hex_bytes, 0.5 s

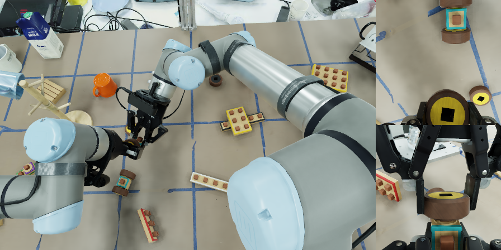R -190 687 253, -45 56 -69, -85 -4 52, 32. L -201 656 233, 18 94 28, -92 6 38, 52. Camera 802, -5 91 42, 100 5 0

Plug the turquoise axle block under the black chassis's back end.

8027FC801800800800FDF7F47FD827800800800DDC
